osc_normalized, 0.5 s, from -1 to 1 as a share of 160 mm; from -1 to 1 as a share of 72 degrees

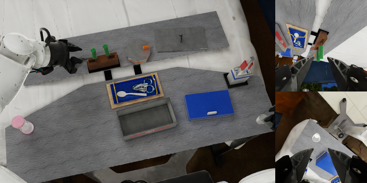R 236 -419 249, 15 11 -98, -60 80 0, 50. L 562 147 313, 29 -65 -70, 92 40 0, 42. Camera 72 65 1143, 35 -8 -93, -22 -98 0

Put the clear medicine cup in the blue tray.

[-0.039, -0.100, -0.079, 0.000, 0.002, -0.027, -0.23, 0.000, 0.000, 0.000, 0.000, 0.000, 0.000, -0.04]
